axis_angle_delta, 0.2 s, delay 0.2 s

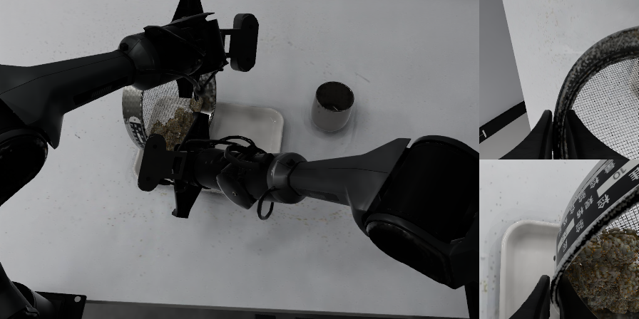R 272 141 69, 46 58 -67, 87 -13 48, 6. L 429 127 185, 69 23 -69, -71 2 -70, 9. Camera -97 -5 726, 50 4 -87, 9 -100 0

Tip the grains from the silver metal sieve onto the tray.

right position: 0.9 1.8 1.8; rotation: 0.86 -0.09 -0.51 19.1; gripper: 0.0
left position: -0.3 -3.7 1.0; rotation: 0.79 -0.21 -0.57 17.1; gripper: 0.0
